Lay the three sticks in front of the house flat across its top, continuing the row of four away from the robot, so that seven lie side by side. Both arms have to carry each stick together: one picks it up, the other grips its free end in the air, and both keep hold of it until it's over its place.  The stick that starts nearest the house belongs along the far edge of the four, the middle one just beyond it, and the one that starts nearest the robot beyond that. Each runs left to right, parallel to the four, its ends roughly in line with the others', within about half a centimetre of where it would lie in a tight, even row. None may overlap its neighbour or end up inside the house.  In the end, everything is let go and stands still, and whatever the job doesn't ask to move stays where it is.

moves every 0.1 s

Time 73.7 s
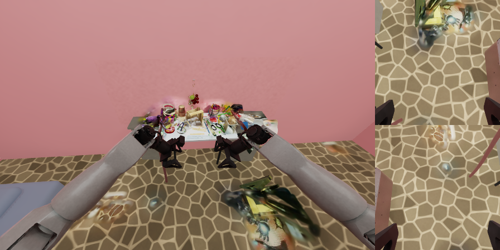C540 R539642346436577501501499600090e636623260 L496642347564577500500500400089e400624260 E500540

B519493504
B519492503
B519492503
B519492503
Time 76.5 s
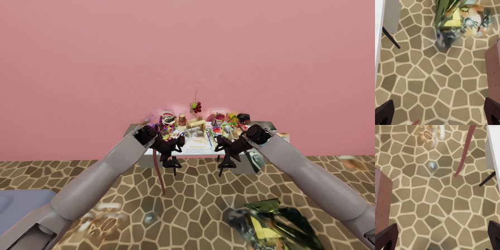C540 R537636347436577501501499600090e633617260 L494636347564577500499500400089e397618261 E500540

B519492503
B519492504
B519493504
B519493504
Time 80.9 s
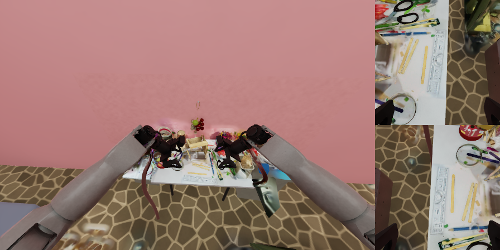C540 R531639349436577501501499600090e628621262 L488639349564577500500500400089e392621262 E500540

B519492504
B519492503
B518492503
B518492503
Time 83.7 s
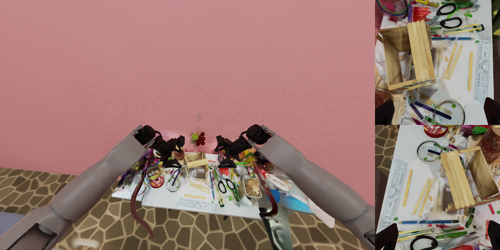C540 R534638345436577501500499600090e631620259 L491638346564577500500500400089e395620258 E500540

B509495501
B505497501
hold
hold
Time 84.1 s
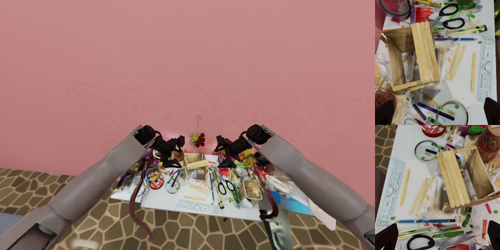C540 R534638345436577501500499600090e631620258 L490638345564577500500500400089e395621258 E500540

hold
hold
R497512492497504499460 L502502496500498499460
R493524485495508499460 L504505493500497498460
R491534478493510499460 L506508488499496498460
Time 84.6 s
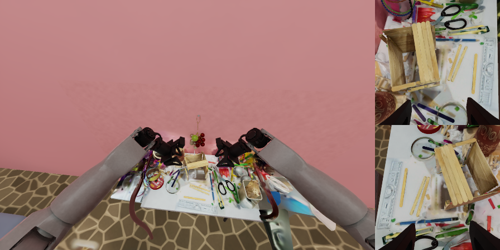C540 R534643343437578504509502600046e631622255 L491640344565576503503501400047e395622256 E500540

R489537475492510499462 L506508488499496498472
R489534476493509499478 L506506488500496498487
R492520484496505500494 L504503492
R493521486496505500500 L504504491499498498500
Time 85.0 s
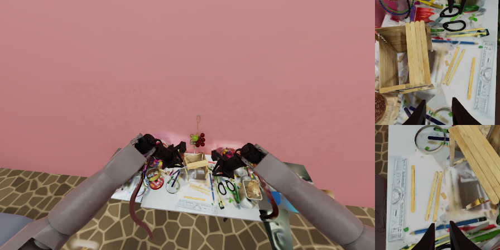C540 R530656335439579504519510598015e628629247 L493642340566575506508501400026e395625251 E500540

R493527486495508499500 L505504492499497498500
R491531483494509499500 L506504491500496498500
R492524483495504500500 L506504491
R493525486496502501500 L506505491499498498500
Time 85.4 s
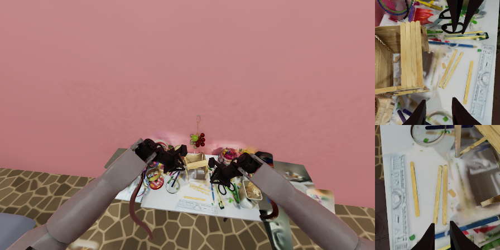C540 R527666330440580505528515595015e625634241 L494644337567574509512501401026e395627247 E500540

R496530492497504500500 L505504492500497498500
R497532493498505500500 L505503491500496497500
R496525491497502500500 L505504490499498498500
R496522492e498503495 L505505491499498499500
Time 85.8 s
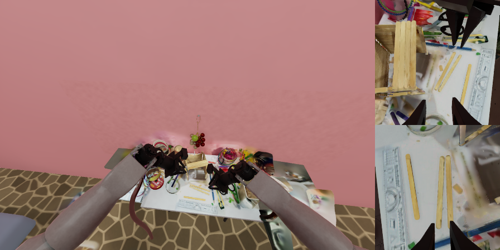C540 R526676327440580505532517593015e622637237 L496646335568572511516501401026e396630242 E500540

R499519499 L504503494500497499500
R501516503 L504502494500498498500
R501512502 L503504494499498498500
R499511500 L503503495
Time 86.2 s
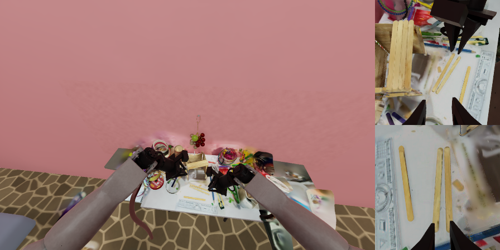C540 R527681328440580505532517593015e622638236 L497648333569572514518501402026e397631240 E500540

R499509500 L503500496e498499497
R499507500 L503499497
R498507500 L501499498
R497507501
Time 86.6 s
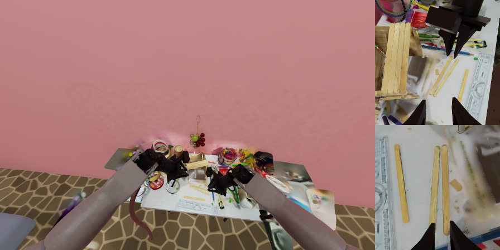C540 R526683328440580506532517593015e621638236 L498648332569571514519501402026e397632239 E500540

R496508502
R496506502
R498503502
hold
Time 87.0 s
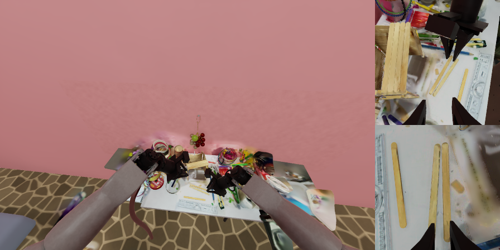C540 R525686328440580505532518593015e619639236 L498648332569571514519500402026e396631239 E500540

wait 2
R499503502
R498505503501501500500
R497505504
R498503501
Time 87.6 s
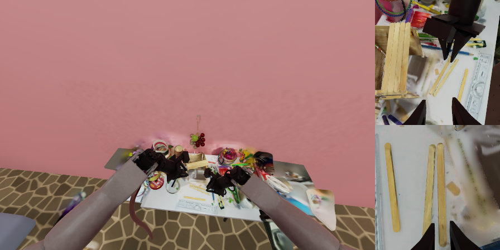C540 R525687330440580507533517593015e618640237 L498647332569571514519500402026e396631239 E500540

hold
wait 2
R498501501
R497503502
R497506501
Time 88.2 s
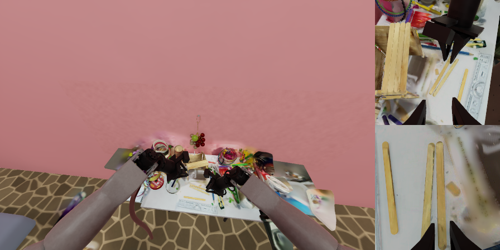C540 R524688330440580506533517593015e618640237 L498647332569571514519500402026e396631239 E500540

R498506501
R499505500500500500493
R499504500500500500493
R499503499
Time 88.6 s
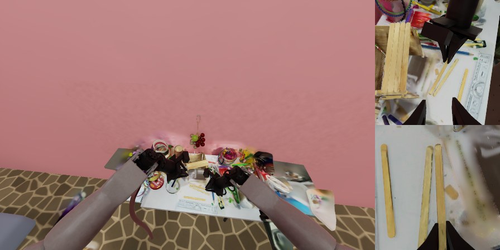C540 R524689331439579507532517593008e617640237 L498647332569571514519500402026e396631239 E500540

R500503500
R500503500
R500502500
R500499500
R500495500
R500491500
R500489500
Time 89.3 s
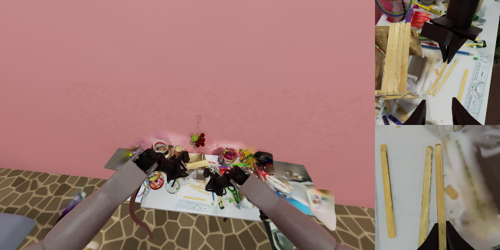C540 R524688330440580507533517593008e617640237 L498647332569571514519500402026e396631239 E500540

R500492499
R501494499
R501496499
R501497499
R500496499
R500497499
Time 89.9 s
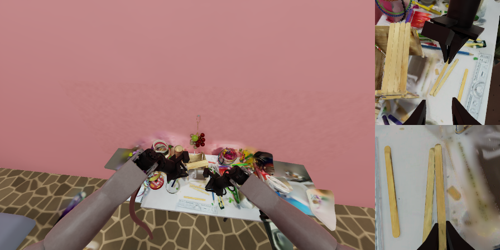C540 R524687330440580506532517593008e617640237 L498647332569571514519500402026e396631239 E500540

R500498500
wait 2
R500490500500497500500 L501501500
R500481500500494500500 L503501501
R501468504501491500500 L505502501500499500500
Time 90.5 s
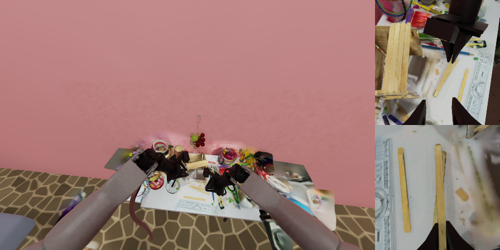C540 R523683328439579501526519595008e619638240 L498647332569571514519501402026e397631239 E500540

R502462506502488500500 L506502501
R502471508502492500500 L505502500
R503471512503491499500 L506503500
R501467509501487499500 L506502501
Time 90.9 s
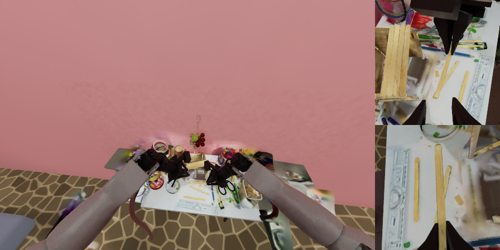C540 R524671329440579492512519597008e623632249 L499648332569571514520500402026e397632240 E500540

R500475506501489500500 L505502501
R503472517503491500500 L505502501
R504476513502490500500 L504503501
R502479511501490500500 L504503501
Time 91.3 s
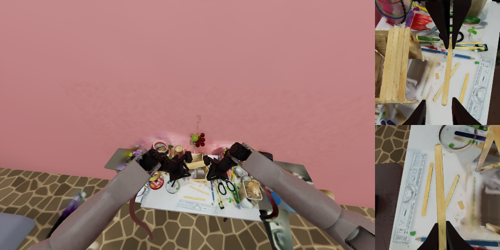C540 R524661332441579483496518598008e624626258 L501648332569571514520500402026e399633240 E500540

R501486510502494500500 L503502500
R501489509501495500500 L503502501
R501490506500494500500 L503502501
R501491505500495499500 L503502501e498498503
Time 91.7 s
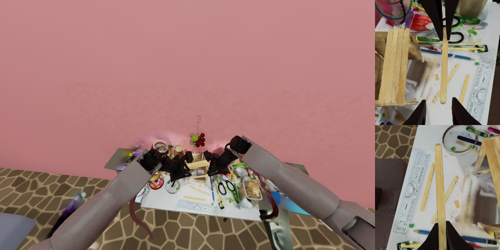C540 R525656334443579478489518598008e624622263 L502648333569571514520501402026e399633241 E500540

R500491506501496500500 L503502501e498497503
R499491506502496500500 L502502500
R500493505501496500500 L500502501
R499492505501496500500
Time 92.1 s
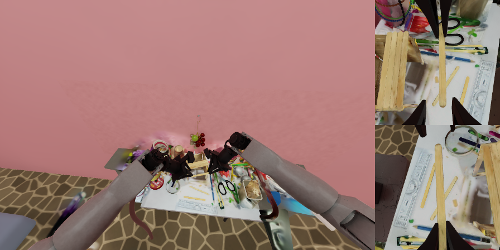C540 R525653336445580476483518597008e624620266 L503649333569571514520501402026e399632241 E500540

R499492505501496500500e503488511
R499495504e503490509
R500496504
R502497505
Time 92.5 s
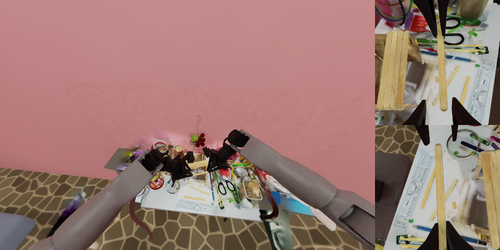C540 R524651336445580475480517596008e624618268 L503649333569571514520501402026e399632241 E500540

hold
hold
hold
L504503499500499499495
L506505498500498499495
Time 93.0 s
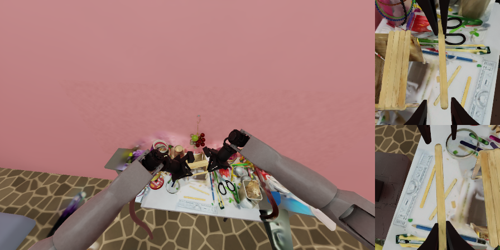C540 R525651336445580475480517597008e624618268 L503649333569571516521501402022e399633241 E500540

L506506497
L507506496499498500500
L506505498
L506505499
